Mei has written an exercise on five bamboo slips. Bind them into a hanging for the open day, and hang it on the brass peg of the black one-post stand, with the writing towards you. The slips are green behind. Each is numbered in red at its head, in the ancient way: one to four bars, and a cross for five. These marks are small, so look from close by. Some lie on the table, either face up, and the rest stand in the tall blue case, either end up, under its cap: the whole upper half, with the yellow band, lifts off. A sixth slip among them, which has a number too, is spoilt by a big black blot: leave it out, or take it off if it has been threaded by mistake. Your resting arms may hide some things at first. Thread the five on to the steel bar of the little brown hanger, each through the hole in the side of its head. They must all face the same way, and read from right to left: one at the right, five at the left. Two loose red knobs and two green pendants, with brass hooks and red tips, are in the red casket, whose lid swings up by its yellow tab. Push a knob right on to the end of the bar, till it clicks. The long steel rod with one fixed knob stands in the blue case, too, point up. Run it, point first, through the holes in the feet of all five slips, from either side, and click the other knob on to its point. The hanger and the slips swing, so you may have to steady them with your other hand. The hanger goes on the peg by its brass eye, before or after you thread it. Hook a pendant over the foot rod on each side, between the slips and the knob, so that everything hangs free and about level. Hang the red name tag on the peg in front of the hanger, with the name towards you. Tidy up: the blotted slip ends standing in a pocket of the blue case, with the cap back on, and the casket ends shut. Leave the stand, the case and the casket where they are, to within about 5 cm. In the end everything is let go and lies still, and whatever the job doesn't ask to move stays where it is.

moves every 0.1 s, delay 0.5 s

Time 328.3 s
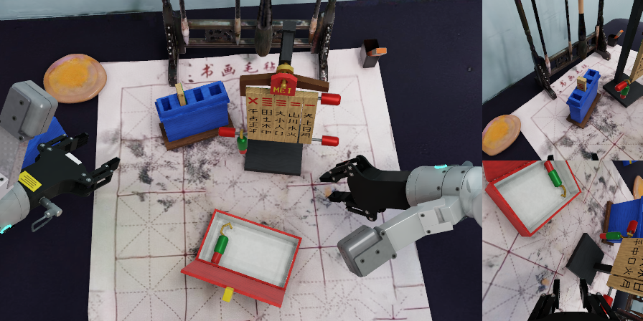C566 R530684321440574531455437563025e631612254 L450674331546558567580504441051e387611217

R475506489499490492500 L466501505495493503500
R473505489500490491500 L466503504495493502500
R472505489500491491500e471506521 L467503505495494501500
R482503493500494495500e482506511 L481499506498497501500
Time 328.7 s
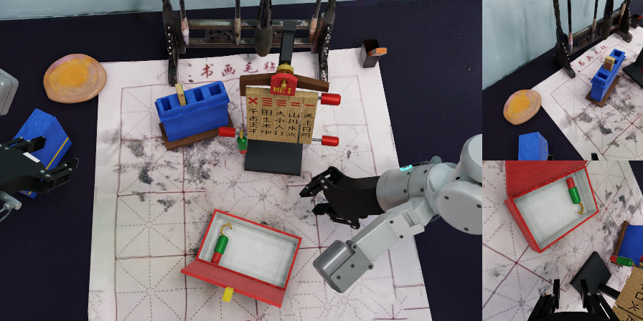C566 R523686316446581523439444556025e625612260 L435675330537568563585502447051e387608215

R479504492500494495500 L496494507
R477508489499492492500 L504492505
R473505488499491492500 L503493504
R485503494500494495500 L502493505
